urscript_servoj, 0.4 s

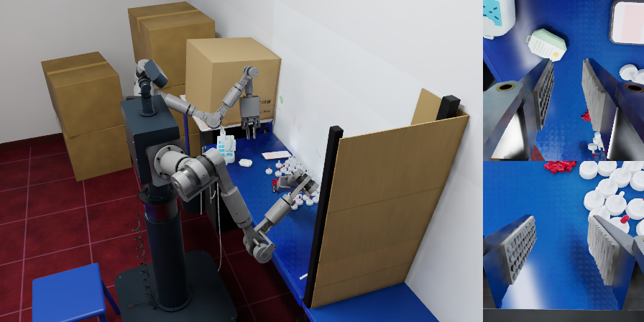R joints -72 88 104 -109 55 101 -41, 464 -150 99, 20 62 -76, 93 -37 -6, 43. L joints 10 115 -134 -78 25 137 -83, 485 262 147, -4 -24 -97, 99 -15 0, 24. Camera -269 -1451 1275, 31 76 -56, 93 -38 0
servoj([-1.2496, 1.5379, 1.8206, -1.9031, 0.9679, 1.7582, -0.7151]) # right
rq_move(118) # right
servoj([0.1826, 2.0046, -2.3430, -1.3607, 0.4349, 2.3991, -1.4490]) # left
rq_move(181) # left

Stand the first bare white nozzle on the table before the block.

servoj([-1.2634, 1.5669, 1.8046, -1.8683, 0.9893, 1.6959, -0.7885]) # right
rq_move(112) # right
servoj([0.2016, 2.0055, -2.3136, -1.3089, 0.3444, 2.3521, -1.5269]) # left
rq_move(183) # left
